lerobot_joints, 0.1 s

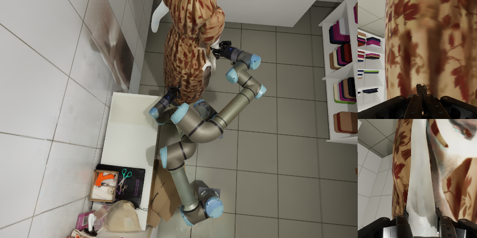R joints -40 -118 123 -97 -29 -94, 93 -732 392, 67 -57 -47, 60 79 -10, 37. L joints 26 -22 63 -199 -147 19, 294 -546 120, -53 -82 -21, 84 -54 0, 1. Camera 250 -13 1454, 2 -20 -98, -100 -10 0
{"right_j1.pos": -39.9, "right_j2.pos": -117.8, "right_j3.pos": 123.2, "right_j4.pos": -97.4, "right_j5.pos": -28.6, "right_j6.pos": -94.3, "right_grip.pos": 43, "left_j1.pos": 25.9, "left_j2.pos": -22.1, "left_j3.pos": 62.7, "left_j4.pos": -198.7, "left_j5.pos": -147.1, "left_j6.pos": 19.3, "left_grip.pos": 1}

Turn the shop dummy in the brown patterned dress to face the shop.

{"right_j1.pos": -39.9, "right_j2.pos": -117.8, "right_j3.pos": 123.2, "right_j4.pos": -97.4, "right_j5.pos": -28.6, "right_j6.pos": -94.3, "right_grip.pos": 0, "left_j1.pos": 25.3, "left_j2.pos": -21.6, "left_j3.pos": 62.3, "left_j4.pos": -199.1, "left_j5.pos": -146.6, "left_j6.pos": 18.9, "left_grip.pos": 0}
